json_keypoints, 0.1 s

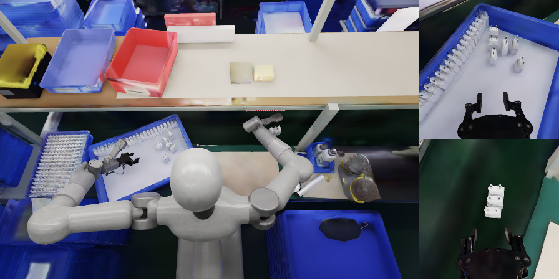R 559 -373 70, 32 -49 -81, -91 -39 -12, 57. L 345 416 154, 57 -41 -71, -58 -81 0, 42. Camera -155 -43 1313, 46 2 -89, 0 -100 -2
{"right": {"points": [520.2, -313.8, 166.9, 593.9, -357.8, 74.6, 523.7, -387.9, 65.1]}, "left": {"points": [275.9, 465.2, 238.7, 326.7, 390.7, 153.8, 362.5, 440.8, 153.5]}}

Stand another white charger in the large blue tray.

{"right": {"points": [525.7, -318.2, 159.6, 597.8, -363.8, 66.7, 526.4, -392.9, 58.0]}, "left": {"points": [276.0, 465.3, 238.8, 326.7, 390.6, 154.0, 362.8, 441.1, 153.7]}}
